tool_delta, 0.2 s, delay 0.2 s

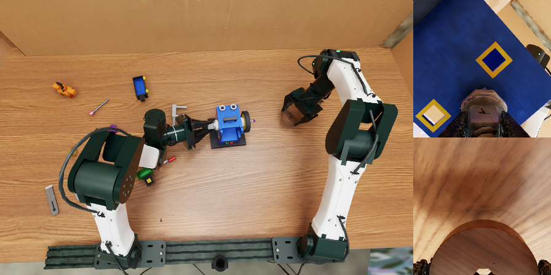R 302 739 371, -34 92 -20, 57 3 -82, 59. L 12 696 313, 93 18 33, -12 -69 72, 18. Camera 785, 1 93 37, 100 -1 0

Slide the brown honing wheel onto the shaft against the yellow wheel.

R443483505525460499460 L499499504500500500489
